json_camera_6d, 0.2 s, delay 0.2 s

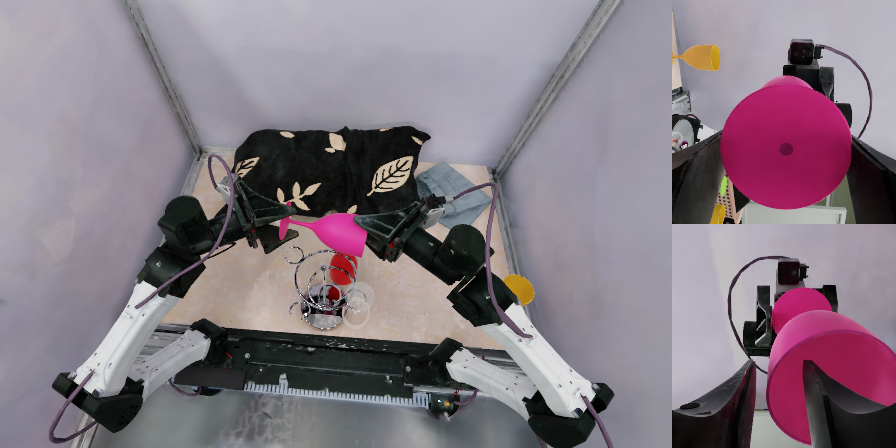R 50 0 654, -76 -57 33, -3 53 85, 32. L -94 -6 687, 89 -37 28, 4 -53 -84, 77. Camera 1000, 1 -54 -84
{"right": {"position": [0.050, 0.000, 0.654], "rotation": [0.653, -0.629, 0.421, -0.035, 0.531, 0.847], "gripper": 0.032}, "left": {"position": [-0.094, -0.006, 0.687], "rotation": [-0.461, -0.761, 0.457, 0.044, -0.534, -0.845], "gripper": 0.077}}

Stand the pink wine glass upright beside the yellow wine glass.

{"right": {"position": [0.053, -0.001, 0.653], "rotation": [0.660, -0.616, 0.431, -0.040, 0.543, 0.839], "gripper": 0.000}, "left": {"position": [-0.094, -0.006, 0.688], "rotation": [-0.460, -0.762, 0.456, 0.046, -0.533, -0.845], "gripper": 0.062}}
